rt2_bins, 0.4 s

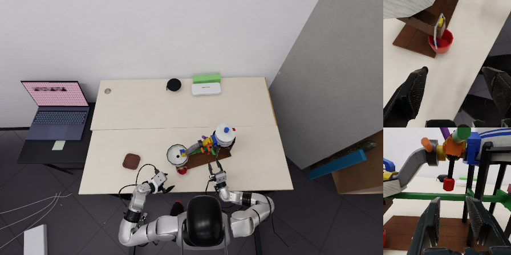R 294 -64 143, 94 31 16, 30 -95 5, 34. L 210 164 96, 39 -68 -62, -83 -55 8, 70. Camera 20 39 1116, 44 0 -90, -2 -100 -1

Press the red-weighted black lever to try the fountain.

0 128 128 128 128 128 128 146 128 128 128 128 128 128 36
